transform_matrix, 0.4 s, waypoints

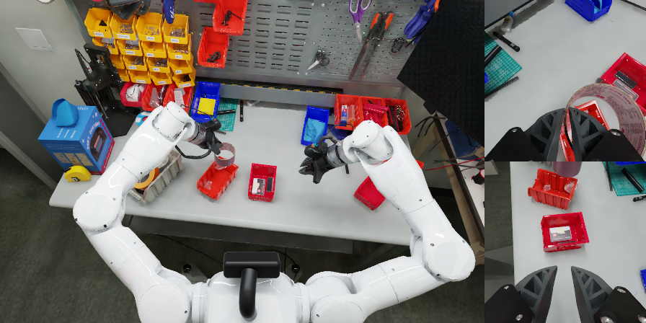R 433 -186 234, 23 47 -85, 94 -32 8, 15. L 566 104 185, 34 -43 -83, -80 -60 -2, 5. Camera -100 27 1089, 55 -1 -84, 0 -100 1
right matrix: 0.238 0.943 0.233 0.433 0.822 -0.323 0.468 -0.186 0.517 0.080 -0.852 0.234; gripper: 0.015
left matrix: 0.489 -0.802 0.343 0.566 -0.675 -0.597 -0.433 0.104 0.552 -0.020 -0.834 0.185; gripper: 0.005

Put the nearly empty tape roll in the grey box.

right matrix: 0.241 0.942 0.235 0.433 0.822 -0.326 0.467 -0.189 0.516 0.080 -0.853 0.234; gripper: 0.016
left matrix: 0.615 -0.678 0.402 0.568 -0.572 -0.735 -0.364 0.165 0.542 -0.006 -0.840 0.189; gripper: 0.000
